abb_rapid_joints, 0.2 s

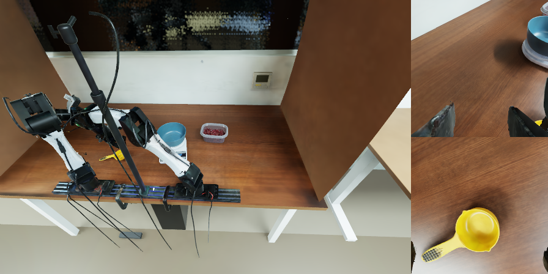R joints 71 138 131 -80 21 93, 216 192 124, 35 -5 -93, -38 -92 -9, 95. L joints 45 92 72 -77 64 99, 294 324 239, 59 -68 -43, -75 -66 1, 45. Camera -454 -335 817, 72 6 -69, 6 -100 -2
T_ROB_R: MoveAbsJ [70.6,137.7,131.2,-80.0,21.0,93.5], vmax, fine, tool0;
T_ROB_R: g_MoveTo 95.0;
T_ROB_L: MoveAbsJ [44.8,92.1,72.1,-77.3,64.2,98.5], vmax, fine, tool0;
T_ROB_L: g_MoveTo 44.7;

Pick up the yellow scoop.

T_ROB_R: MoveAbsJ [71.1,142.0,138.0,-82.2,19.8,94.6], vmax, fine, tool0;
